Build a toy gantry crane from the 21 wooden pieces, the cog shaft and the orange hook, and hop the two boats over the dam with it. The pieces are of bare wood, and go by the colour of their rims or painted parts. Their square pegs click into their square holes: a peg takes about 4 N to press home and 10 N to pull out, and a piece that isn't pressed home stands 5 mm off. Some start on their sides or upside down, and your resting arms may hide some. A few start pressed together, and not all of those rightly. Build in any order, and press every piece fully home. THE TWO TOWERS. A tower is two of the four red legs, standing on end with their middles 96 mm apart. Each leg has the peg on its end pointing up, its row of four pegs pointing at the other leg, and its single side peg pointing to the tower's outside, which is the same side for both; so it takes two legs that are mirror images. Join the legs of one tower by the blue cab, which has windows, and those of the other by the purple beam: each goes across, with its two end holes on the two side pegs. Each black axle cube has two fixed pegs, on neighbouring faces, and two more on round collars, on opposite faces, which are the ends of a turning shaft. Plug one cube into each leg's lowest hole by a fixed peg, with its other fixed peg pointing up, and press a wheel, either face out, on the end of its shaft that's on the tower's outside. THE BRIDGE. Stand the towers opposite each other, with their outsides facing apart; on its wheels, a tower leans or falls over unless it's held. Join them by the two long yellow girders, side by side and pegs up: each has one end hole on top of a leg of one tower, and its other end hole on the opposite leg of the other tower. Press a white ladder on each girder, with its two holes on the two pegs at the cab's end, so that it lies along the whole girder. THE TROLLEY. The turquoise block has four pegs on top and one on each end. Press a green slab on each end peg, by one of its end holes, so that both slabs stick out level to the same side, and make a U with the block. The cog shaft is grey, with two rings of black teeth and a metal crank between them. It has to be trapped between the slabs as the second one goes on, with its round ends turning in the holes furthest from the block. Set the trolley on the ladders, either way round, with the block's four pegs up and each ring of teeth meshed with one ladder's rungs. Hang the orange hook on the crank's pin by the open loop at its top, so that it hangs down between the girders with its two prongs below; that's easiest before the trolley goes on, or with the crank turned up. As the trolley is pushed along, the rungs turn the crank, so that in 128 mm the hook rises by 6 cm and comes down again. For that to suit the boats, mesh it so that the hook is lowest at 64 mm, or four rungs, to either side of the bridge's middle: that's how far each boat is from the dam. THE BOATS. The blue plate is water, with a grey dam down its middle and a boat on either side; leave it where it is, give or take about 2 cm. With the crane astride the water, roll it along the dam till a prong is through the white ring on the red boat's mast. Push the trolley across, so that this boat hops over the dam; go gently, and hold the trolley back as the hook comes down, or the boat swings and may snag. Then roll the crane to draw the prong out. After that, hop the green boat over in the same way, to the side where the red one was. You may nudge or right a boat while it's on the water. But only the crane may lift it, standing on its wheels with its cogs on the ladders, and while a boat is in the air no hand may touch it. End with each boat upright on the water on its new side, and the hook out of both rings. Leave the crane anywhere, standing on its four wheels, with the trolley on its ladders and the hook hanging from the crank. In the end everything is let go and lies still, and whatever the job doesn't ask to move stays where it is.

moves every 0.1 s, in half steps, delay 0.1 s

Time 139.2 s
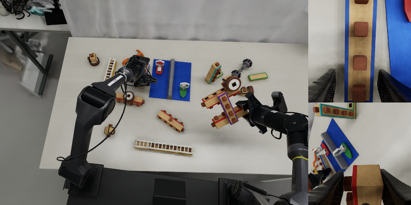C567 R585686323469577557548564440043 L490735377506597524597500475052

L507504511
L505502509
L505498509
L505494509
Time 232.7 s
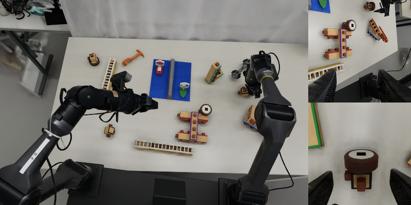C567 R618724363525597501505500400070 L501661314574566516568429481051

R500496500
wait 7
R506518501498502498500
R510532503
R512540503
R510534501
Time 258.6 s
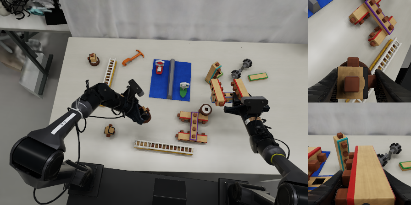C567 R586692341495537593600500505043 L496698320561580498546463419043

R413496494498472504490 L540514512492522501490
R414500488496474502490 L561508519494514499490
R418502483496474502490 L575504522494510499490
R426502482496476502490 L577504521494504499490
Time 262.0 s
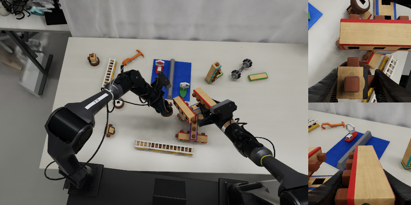C567 R555696333461543581591502542043 L519701328560579489538460417043

L508506501
L511502505
L509498505
L504498504
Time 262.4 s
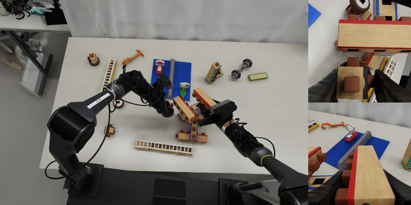C567 R555696333461543581591502542043 L520702328560579488538459417043

hold
hold
L502498504498498496490
L503496506
L505496506
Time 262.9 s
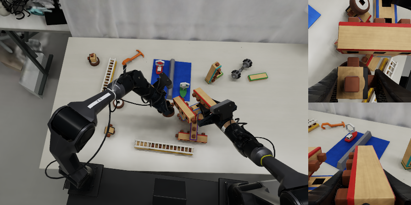C567 R555696333461543582591502542043 L521702328561579488538458417043

L507498505
L507498505
L507498505
L506498503
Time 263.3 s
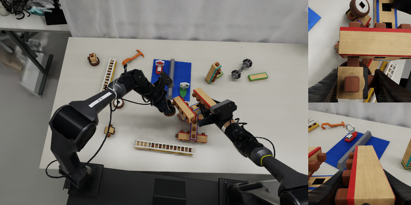C567 R555696333461543582591502542043 L522702329561578488538458417043

L506500501
L508500503
L508500503
L506500501
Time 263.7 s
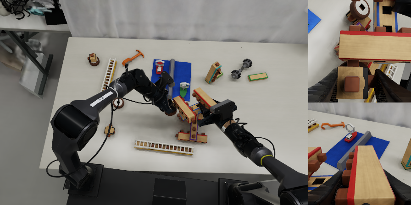C567 R555696333461543582591502542043 L523702330561578488538458417043

hold
hold
hold
L506498503
L511498505
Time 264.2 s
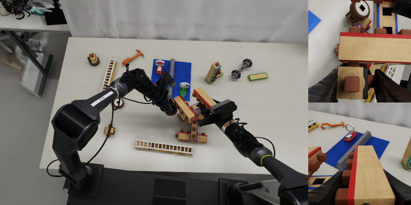C567 R555696333462543582591502542043 L523702330561578488538458418043

R494500497500498502490 L513496505
R487500493500494502490 L511494505502502498490
R483498492500492502490 L511492505
R479498490500490502490 L513490505506502497490
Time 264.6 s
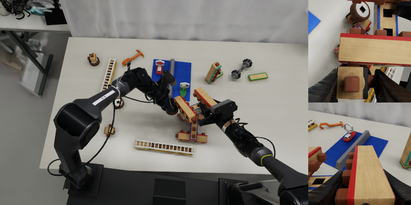C567 R555697333462544582591503541043 L524702331561578487538456419043

R479498492500490500490 L511490505506500497490
R483498494502492500490 L509490505506500497490
R483496494502492500490 L509490507506498495490
R483496494502492500490 L509490507506498495490
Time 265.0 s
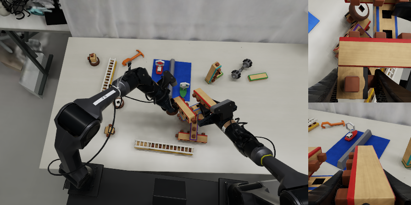C567 R555697333461544581591503542043 L525702330561578487537457418043

R483496494502492500490 L509490507504498496490
R483496494502492500490 L509490507504498496490
R485496494502494502490 L509490507504498496490
R485498494502494502490 L509490505
R485498494502494500490 L509490505504498496490
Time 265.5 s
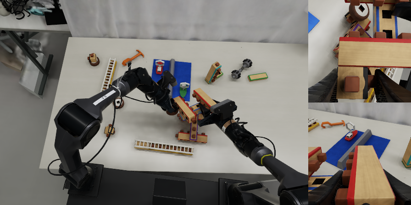C567 R555697333461544581591503542043 L525702330561578487538457418043

R485496496502494500490 L509490505
R487498495502494500490 L509492505
R487496495502494502490 L509492505
R487498495502494502490 L509492505
R487498495 L509490505
R487496495502494500490 L507490507
R487496495 L509490507
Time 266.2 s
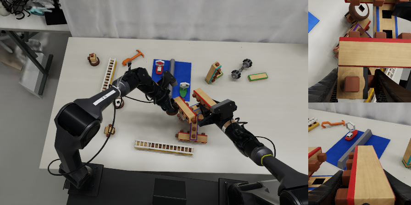C567 R555697333461544581591503542043 L525702330561578486538457418043

R492498497502498500490 L504494504504500498490
R498498500500500500490 L502498500502500498490
R502500502498502500490 L498502496500500500490
R502500502 L498502496
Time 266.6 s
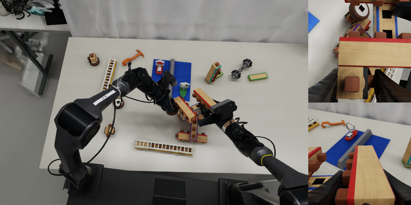C567 R555697333461545581591503542043 L525702330561578486538457418043

hold
hold
R502498502 L500500498500500500514
R502498502 L500500498500500500514
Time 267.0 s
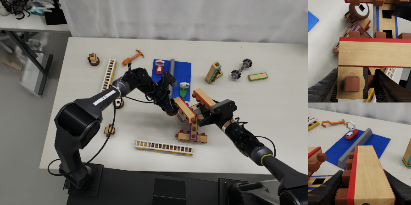C567 R555697333461545580591503542043 L524702330561578486538457418044

R502498502 L500500498500500500512
R508498503 L496500498
R508498503 L496500496
R508500503 L498500496
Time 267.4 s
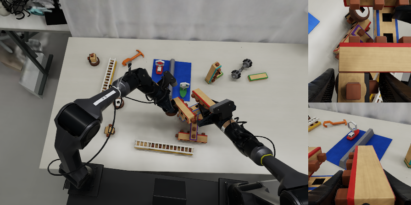C567 R554697333460545580590504543043 L525702330561578487538457418056

R508500503 L498500496
R508500501 L496500496
R508500501 L498500496
R506500501 L498502496
R504502502 L498502496
R504502502 L498502498
R504502502
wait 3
L482484504
L469466508
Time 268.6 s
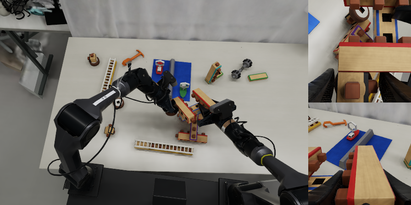C567 R554697333460545580590503543043 L525701330561578487538457418056

L448460520500496502500
L433464532501490506500
L425486547501484510508
L422504553502480514508
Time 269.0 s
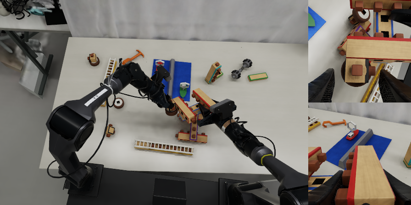C567 R554697333460545580590503543043 L517695334562578490542457420060

L422516557502478516500
L442514541501484512500
L442516541501484512500
L437518547501482512500
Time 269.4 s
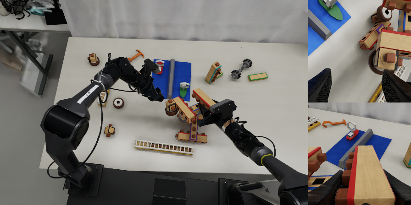C567 R554697333460545580590503543043 L507697342558582496553459426063

L426522557502478514500
L441518545501482512500
L441522547499482512500
L435524552500480514500
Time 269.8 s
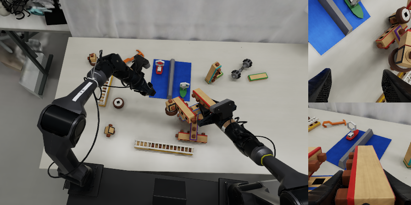C567 R554697333460545580590503543043 L499698348554584502561462431063

L424528561500476516500
L439526547500480514500
L439528547501480512500
L434528554502478514500
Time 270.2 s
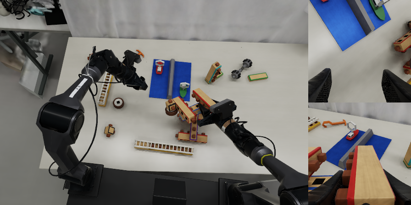C567 R554697333460545580590503543043 L489700355548587507572466439063

L425528563502476516500
L439524551501480512500
L437526549501480512500
L431526552500480514500
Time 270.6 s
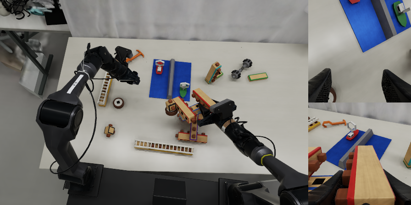C567 R554697333460545580590503543043 L481702362543589512579469447063

L422528561500476516500
L437524547499480512500
L437526545499480512500
L431526550502480514500
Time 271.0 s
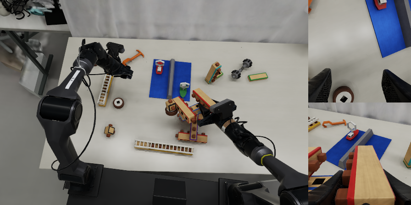C567 R554697333460545580590503543043 L471705370536592517587474457063

L422528559502476516500
L435524548502480514500
L435524548501480512500
L431524550500478514500
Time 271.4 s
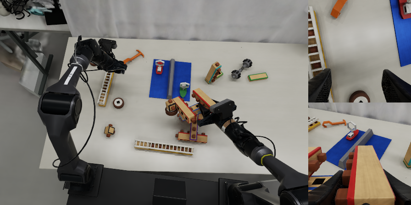C567 R554697333460545580590503543043 L462708378528594521592479467063

L420526559500476514500
L435524544499482512500
L434524540497482512500
L430526542498480514500
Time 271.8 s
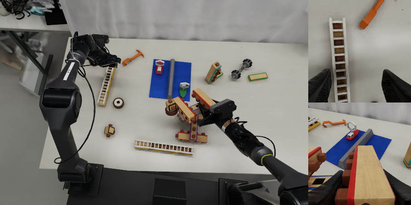C567 R554697333460545580590503543043 L454710386522594525596484477063

L421528549498476516500
L434524536497480512500
L432524536497480512500
L430524540497480512500
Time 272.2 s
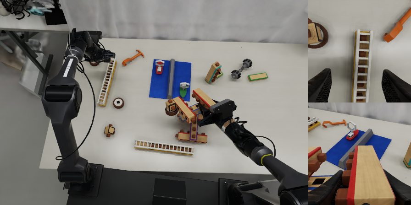C567 R554697333460545580590503543043 L444712394513595527599490489063

L428526542498480514500
L433524534497482512500
L443526527495484511500
L452526522497486508500
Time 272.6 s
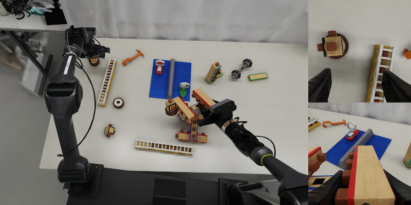C567 R554697333460545580590503543043 L436715401506596528600494499063

L458528517497490508500
L463526514497492508500
L465522512497492508500
L469520510497494508500
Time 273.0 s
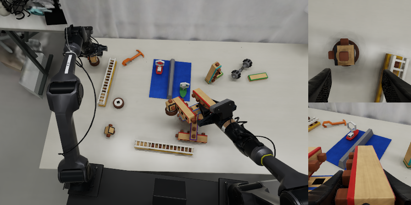C567 R554697333460545580590503543043 L432717404502596528600496504063

L469520508497494506500
L469520508497494506500
L469520508497494506500
L472516503497494506500
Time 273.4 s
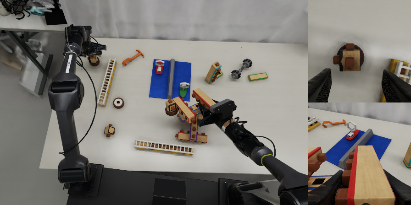C567 R554697333460545580590503543043 L431718405501596528600497506063

L476514501497496506500
L480512498498498504500
L482510498
L482512498
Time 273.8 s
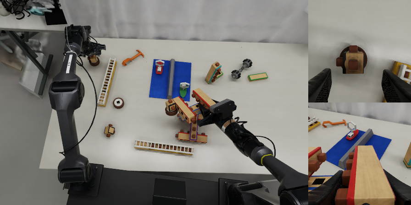C567 R554697333460545580590503543043 L430719406500596527600498508063

L482510498
L486510498
L490508499
L496504502
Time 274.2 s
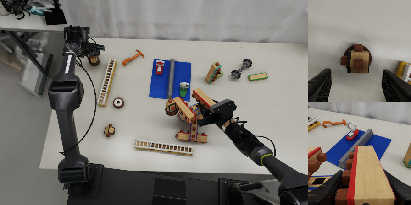C567 R554697333460545580590503543043 L428720405498596527600499508063

hold
hold
hold
hold
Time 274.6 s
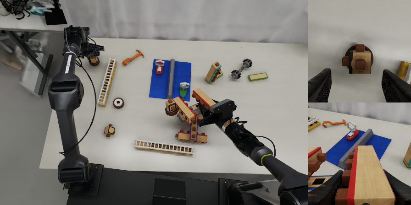C567 R554697333460545580590503543043 L427721405498596527600500508063

hold
L499514508
L499530512
L497538512
L499528506
L499520506
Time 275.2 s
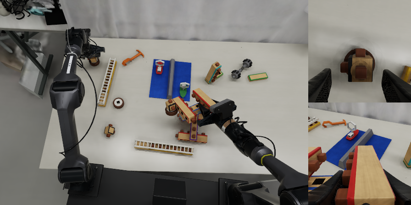C567 R554697333460545580590503543043 L427726407498596526600500508063

L497516508
L497516508
L499518506
L498512504
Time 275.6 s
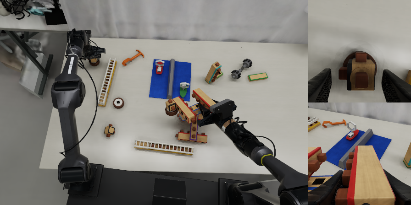C567 R554697333460545580590503543043 L427729408498596527600500508063

L498510504500498502500
L498510504
L498508504
L500506504
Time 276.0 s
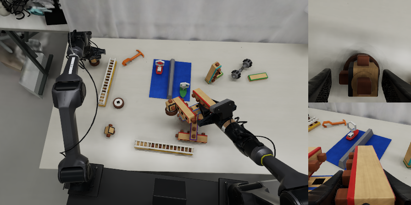C567 R554697333460545580590503543043 L427731408497596526600501508063

L502504504
L502502502
hold
L504500500500500500460
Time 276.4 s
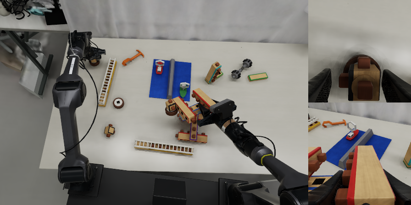C567 R554697333460545580590503543043 L427732409497596527600501508063

L504500500500500498460
L502500500500500498460
L502500500500500500460
L502500500500500500460
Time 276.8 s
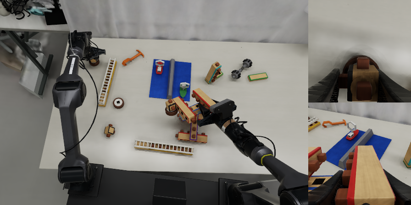C567 R554697333460545580590503543043 L426732409497596527600501508043

L502500500500500500460
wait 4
R471492495501488490490 L500476502
R443484492500476480490 L501452506504500500490
R428476488503472473490 L500428520510500499490
